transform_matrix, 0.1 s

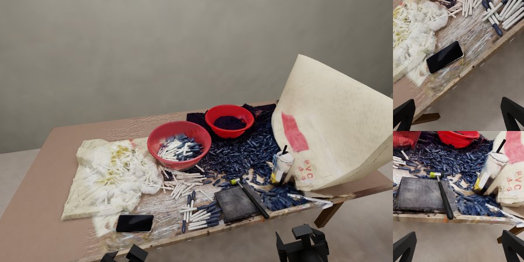R 444 -239 242, 93 1 -36, 12 -95 28, 89. L 358 252 238, 77 0 -63, -33 -85 -41, 90. Base. Head 0 38. Camera 152 61 869, 79 0 -61, 0 -100 0
right matrix: 0.341 0.122 0.932 0.444 0.302 -0.953 0.014 -0.239 0.890 0.277 -0.362 0.242; gripper: 0.089
left matrix: 0.540 -0.329 0.775 0.358 -0.525 -0.851 0.004 0.252 0.658 -0.409 -0.632 0.238; gripper: 0.090
base: 0.000 0.000 0.000
head: 0.000 0.658

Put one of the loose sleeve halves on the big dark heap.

right matrix: 0.342 0.122 0.932 0.444 0.302 -0.953 0.014 -0.239 0.890 0.277 -0.363 0.241
left matrix: 0.539 -0.329 0.775 0.358 -0.525 -0.851 0.004 0.252 0.659 -0.409 -0.631 0.238; gripper: 0.089
base: 0.009 -0.005 0.008
